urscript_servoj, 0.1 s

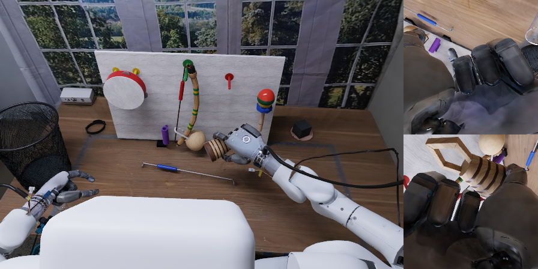R joints -47 -66 -35 -116 -53 3 -20, 538 -104 208, 59 35 -73, -62 -39 -68, 54, tips -51 -138 228, -49 -207 229, -17 -149 123, 4 -150 118, 19 -160 112. L joints 114 57 -27 -122 -15 0 7, 426 304 145, 26 -69 -67, 84 50 -19, 43, tips -72 134 225, -73 189 225, -34 144 125, -13 145 122, 3 153 114. Camera -144 -37 954, 71 0 -71, 0 -100 0
servoj([-0.8148, -1.1561, -0.6191, -2.0178, -0.9195, 0.0542, -0.3499]) # right
rq_move(111) # right
set_thumb([-0.051, -0.138, 0.228]) # right
set_index([-0.049, -0.207, 0.229]) # right
set_middle([-0.017, -0.149, 0.123]) # right
set_ring([0.004, -0.150, 0.118]) # right
set_little([0.019, -0.160, 0.112]) # right
servoj([1.9826, 0.9983, -0.4644, -2.1237, -0.2628, 0.0027, 0.1215]) # left
rq_move(139) # left
set_thumb([-0.072, 0.134, 0.225]) # left
set_index([-0.073, 0.189, 0.225]) # left
set_middle([-0.034, 0.144, 0.125]) # left
set_ring([-0.013, 0.145, 0.122]) # left
set_little([0.003, 0.153, 0.114]) # left

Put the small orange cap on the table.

servoj([-0.7217, -1.1917, -0.6331, -2.0422, -1.1154, 0.0873, -0.2829]) # right
rq_move(225) # right
set_thumb([-0.051, -0.137, 0.228]) # right
set_index([-0.048, -0.206, 0.229]) # right
servoj([2.0649, 0.9517, -0.5543, -2.0435, -0.2024, -0.0453, 0.1035]) # left
rq_move(142) # left
set_little([0.003, 0.153, 0.113]) # left
